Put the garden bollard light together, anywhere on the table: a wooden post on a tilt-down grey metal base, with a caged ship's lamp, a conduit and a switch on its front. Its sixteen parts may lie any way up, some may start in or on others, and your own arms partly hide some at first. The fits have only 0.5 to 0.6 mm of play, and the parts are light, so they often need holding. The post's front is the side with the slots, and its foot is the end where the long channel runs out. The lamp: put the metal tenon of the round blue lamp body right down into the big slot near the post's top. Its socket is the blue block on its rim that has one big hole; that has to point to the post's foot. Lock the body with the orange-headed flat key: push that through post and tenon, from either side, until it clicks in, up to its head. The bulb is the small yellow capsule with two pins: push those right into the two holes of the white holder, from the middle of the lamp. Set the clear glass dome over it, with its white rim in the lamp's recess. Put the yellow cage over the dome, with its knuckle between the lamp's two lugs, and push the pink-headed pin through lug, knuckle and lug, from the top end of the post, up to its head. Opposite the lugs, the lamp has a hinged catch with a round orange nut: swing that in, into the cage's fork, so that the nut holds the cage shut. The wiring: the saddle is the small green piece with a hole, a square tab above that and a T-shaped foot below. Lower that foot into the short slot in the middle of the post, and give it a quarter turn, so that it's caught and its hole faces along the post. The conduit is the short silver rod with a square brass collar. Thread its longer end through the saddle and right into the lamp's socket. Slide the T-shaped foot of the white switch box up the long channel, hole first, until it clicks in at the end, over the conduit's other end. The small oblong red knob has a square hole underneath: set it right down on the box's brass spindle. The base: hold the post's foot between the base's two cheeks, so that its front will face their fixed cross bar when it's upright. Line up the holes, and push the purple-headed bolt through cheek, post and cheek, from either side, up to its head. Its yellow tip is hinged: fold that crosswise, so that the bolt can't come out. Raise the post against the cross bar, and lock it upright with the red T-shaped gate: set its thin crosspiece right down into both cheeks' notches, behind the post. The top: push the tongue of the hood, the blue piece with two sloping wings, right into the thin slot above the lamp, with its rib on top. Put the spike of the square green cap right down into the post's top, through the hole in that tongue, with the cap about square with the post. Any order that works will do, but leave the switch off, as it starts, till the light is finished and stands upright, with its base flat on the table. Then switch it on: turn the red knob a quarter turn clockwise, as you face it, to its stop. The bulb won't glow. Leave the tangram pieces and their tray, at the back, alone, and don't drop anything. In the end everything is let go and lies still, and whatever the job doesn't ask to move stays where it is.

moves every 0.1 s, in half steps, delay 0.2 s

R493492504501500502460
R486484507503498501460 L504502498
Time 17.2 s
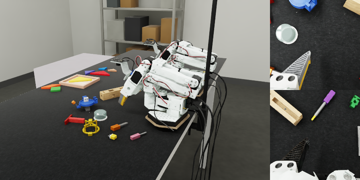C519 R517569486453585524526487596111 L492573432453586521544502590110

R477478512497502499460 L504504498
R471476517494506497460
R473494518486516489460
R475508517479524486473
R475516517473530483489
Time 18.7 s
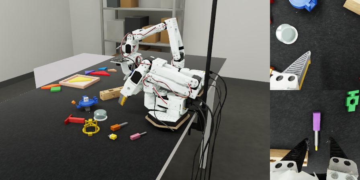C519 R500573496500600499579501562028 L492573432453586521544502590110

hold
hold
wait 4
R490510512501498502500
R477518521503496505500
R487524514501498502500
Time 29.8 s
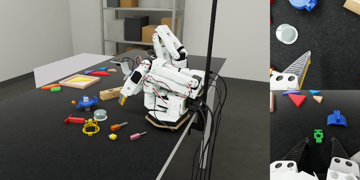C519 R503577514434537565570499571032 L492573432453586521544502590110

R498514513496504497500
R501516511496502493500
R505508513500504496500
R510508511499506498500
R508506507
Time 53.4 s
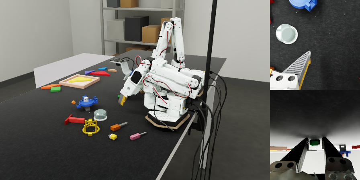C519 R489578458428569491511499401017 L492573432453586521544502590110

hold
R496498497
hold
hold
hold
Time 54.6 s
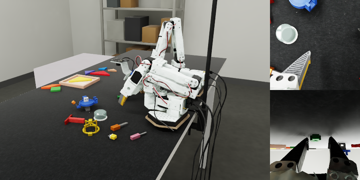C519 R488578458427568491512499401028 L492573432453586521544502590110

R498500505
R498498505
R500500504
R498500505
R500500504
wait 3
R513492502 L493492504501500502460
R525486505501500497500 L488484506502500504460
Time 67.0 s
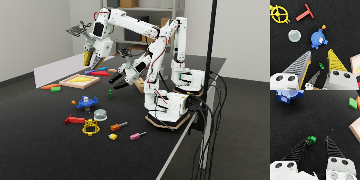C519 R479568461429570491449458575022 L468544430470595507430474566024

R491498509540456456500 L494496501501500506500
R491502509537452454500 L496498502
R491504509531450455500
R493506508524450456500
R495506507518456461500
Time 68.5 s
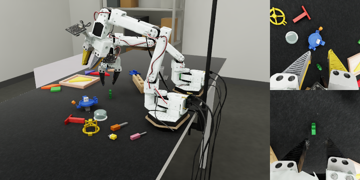C519 R476568462498600500401498487022 L466543431467594507431470566024

R503500505
R500500504
hold
hold
hold
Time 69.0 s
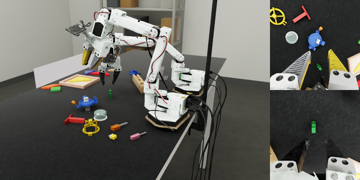C519 R476568462498600500401498487022 L466543431467594507431470566024

R502506483499500503500
R504512464500498504500
R503520471
R501524484500498500500
R496520493
R492514493500500504500
R494510492499500503500
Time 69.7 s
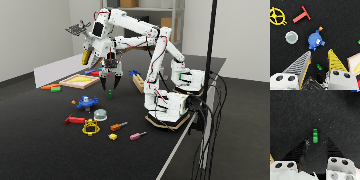C519 R477573460499600500401500485022 L466543431467594507431470566024

R497508495501500497500
R496506493
R498502492
R501502493
R499500494
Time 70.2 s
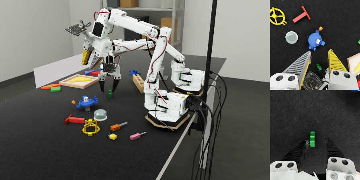C519 R476575459498600500401498485022 L466543431467594507431470566024

R499500494
R499500494
R502500495
hold
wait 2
R497500499500500500478
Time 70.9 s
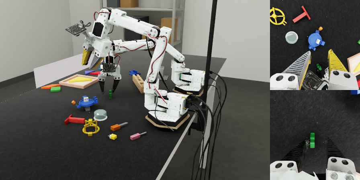C519 R476575459498600500401498485022 L466543431467594507431470566024

R500500500500500500478
R501500502500500500490
R500500500500500500494
R502502499499500498494
R500502500500500500494
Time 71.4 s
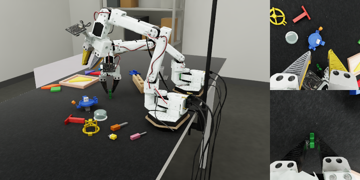C519 R476575459498600500401498485007 L466543431467594507431470566024

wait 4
R504486512
R508472523500498500494
R516472553499498503494
R525478579500498504494
R538480591500498504494
R551480590501496502494
R563480587
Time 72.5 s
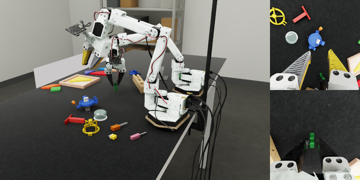C519 R482570471498600500402499481007 L466543431467594507431470566024

R568482579501500502494
R570486565501498502494
R566488554501498502494
R543498534
R524512519
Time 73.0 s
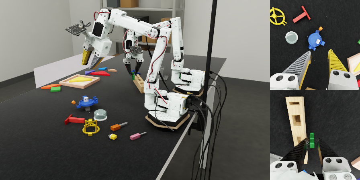C519 R498566487499600500403499477007 L466543431467594507431470566024

R512510510
R504502507
R500498504
R501498506
R500498504
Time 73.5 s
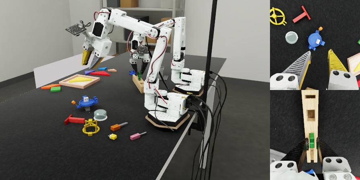C519 R502568490499600500402499478007 L466543431467594507431470566024

R501498506
R500498504
hold
hold
hold
R497502504500504500494
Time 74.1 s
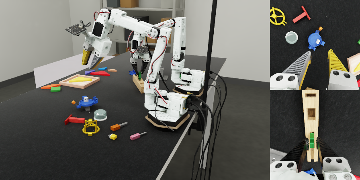C519 R502568490499600500402499478007 L466543431467594507431470566024

R496504505500506500494
R501508502499506498494
R505510497498502496494
R505510497
R504510498
R499506498
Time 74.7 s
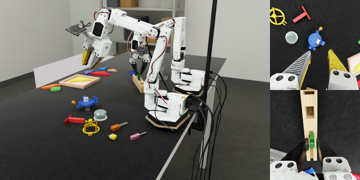C519 R502568491497600501402497479007 L466543431467594508431470566024

R494502497499500498494
R501504493
R506508490497498495494
R509506495
R509504500
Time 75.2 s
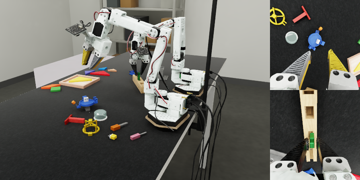C519 R501569491497600501402497479007 L466543431467594508431470566024

R508504498
R508504498496500493494
R506504495496500493494
R500504496
R502506495
R502508495499502498494
R500508496
R500510496
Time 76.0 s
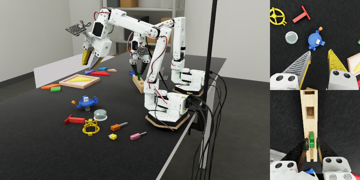C519 R502569491497600501402497478007 L466543431467594508431470566024

R502512495
R502516495
R500500500500500500494
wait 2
R501504497
R499494498500500500494
R499482498
R504488495
R508496494500500500494
R507502496
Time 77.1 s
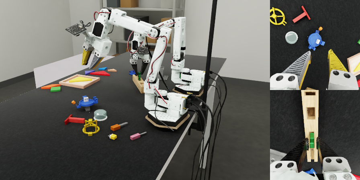C519 R502567491497600501402497478007 L466543431467594508431470566024

R502506499
R499504498
hold
hold
hold
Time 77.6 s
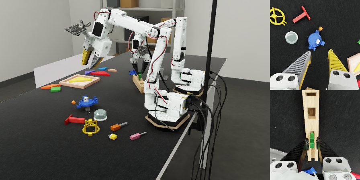C519 R502567491497600501402497478007 L466543431467594508431470566024

R501504502498502496494
R502506504496506493494
R502508504497504495494
R499506503
R496504500500500500494
R495502498500498500494
R497502495
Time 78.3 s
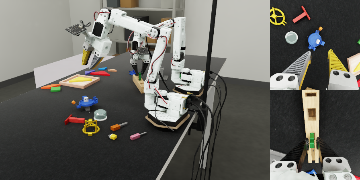C519 R502569491499600500402499479007 L466543431467594508431470566024

R503504494
R506504499
R507502501499498498494
R506502503
R505502502497498495494
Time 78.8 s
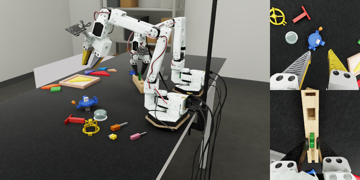C519 R502569491498600500402498480007 L466543431467594508431470566024

R502502499
R497502499499502498494
R496502497
hold
R499504498501500502494
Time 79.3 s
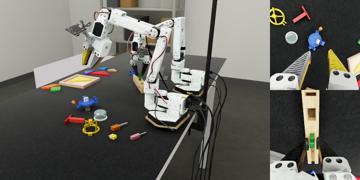C519 R503570491500600500402499479007 L466543431467594508431470566024

R498504501
R497504499
R499508498
R501508497
R504506498499500498494
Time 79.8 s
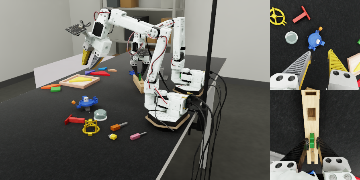C519 R502570491499600500402499479007 L466543431467594508431470566024

R503504496
R503504496
R503504496
R502504499
R503504496
R504504498
R502502499
R500500500500500500494
hold
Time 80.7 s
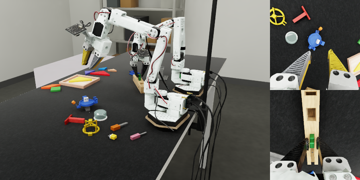C519 R502570491498600500402498480007 L466543431467594508431470566024

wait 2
R500500504500524500494
R500498509501546502494
R498496513499568503494
R494494514500586504494
R496494513500588504494
R500496513499588503494
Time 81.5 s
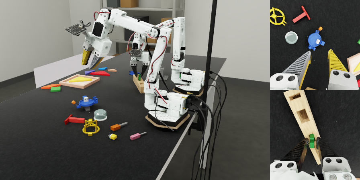C519 R502570492498600501404498529007 L466543431467594508431470566024

R504496512498590501494
R509496509497590499494
R508496507497580499494
R506496508497572499494
R503496505500548500494
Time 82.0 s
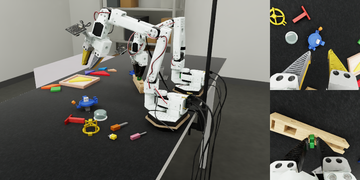C519 R503570494498600501457499590007 L466543431467594508431470566024

R504498503499526498494
R502498504500512500494
R500498504
R500496504
R499496503
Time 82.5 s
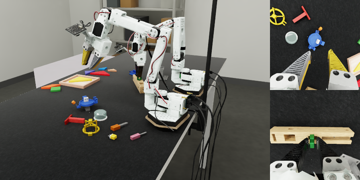C519 R504570495498600500479499598007 L466543431467594508431470566024

R499496503
R500498504
R499498503
hold
R499498498501498502514
R495496494501496502508
R493496495502496504505
R492496497503498505500
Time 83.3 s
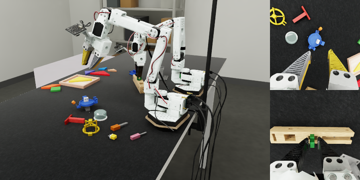C519 R504570495499600500479500598016 L466543431467594508431470566024

R493496499503498505500
R495496496
R495496496
R496496497
R495496498
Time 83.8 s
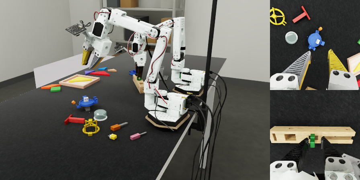C519 R504571494500600500480500598015 L466543431467594508431470566024

R495496498
R497498499
hold
hold
hold
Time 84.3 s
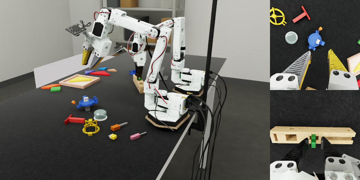C519 R504570494499600500479500598015 L466543431467594508431470566024

hold
R500480500 L506522511495512491510
R501458502 L510544520492526484510
R499470503 L514570527487536475507
R496488502 L518586531484542470500
L519584528485540472500
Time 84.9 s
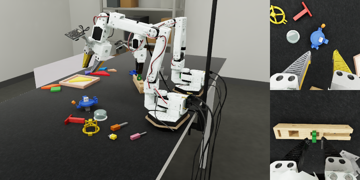C519 R504566494499600500479500598015 L468548433474596507435478573032

L519574524488536472500
L512554519491528482500
L503536514494520489500
L500518509497512495500
L498506505
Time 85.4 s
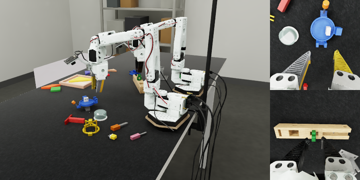C519 R504566494498600500479499598015 L472567439499600500459500591033

L496502505
L496502505
L497500504
L497502504
hold
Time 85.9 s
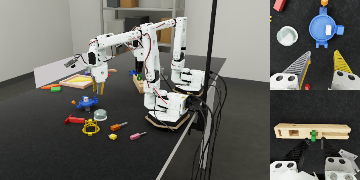C519 R504565494498600500479499598015 L472567439499600500460500592033

hold
hold
hold
L486508491501498502500
L471516483501494502500
L485522485
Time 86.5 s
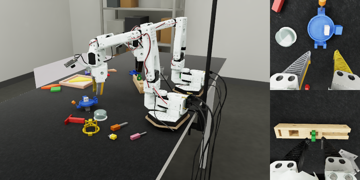C519 R504565494498600500479499598015 L471568440498600500462499593033

L499524489498498496500
L507524496497498495500
L506522503
L501512506500498500500
L497504506
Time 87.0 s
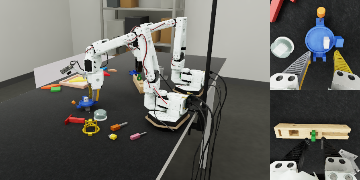C519 R504565494498600500479499598015 L468573438498600500461499592033

L496500505
hold
hold
hold
L502500499499496498467
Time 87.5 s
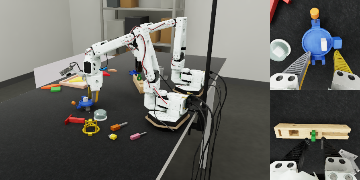C519 R504565494498600500479499598015 L468574439497600500463498593033

L502500499499498498467
L504500498499498498479
L504500498499500498480
L502502499500500500480
L502500499500498500480
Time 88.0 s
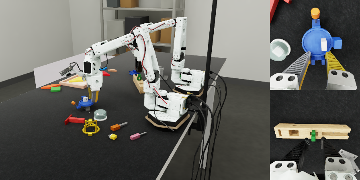C519 R504565494498600500479499598015 L468574439497600501462498592020

hold
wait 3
R512492519500514500500 L504484512
R526484536500526500500 L506466524501502502490
R546472557501542502500 L518468556501510502490
R559466566500552500500 L533480580499512498490
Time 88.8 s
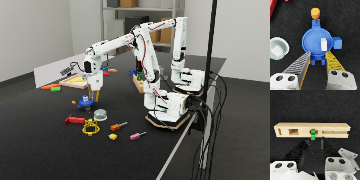C519 R505564496499600500483500598015 L468573441497600501461498592020

R566466562501554502500 L546488589498516496490
R570468556501552502500 L552488583498516496490
R560478541499542498500 L562486580499516498490
R548486527497532499500 L568488575497514499490
R527494513497518499500 L577488566497516499490
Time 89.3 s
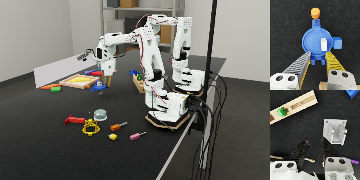C519 R521555511498600501527499596015 L479568465496600503472496596020

R510500506499508498500 L581488561497516499490
R504502503 L586490552497514499490
R504504503 L589490546497514499490
R504504500 L586492534497514499490
R505504502 L579492527500512500490
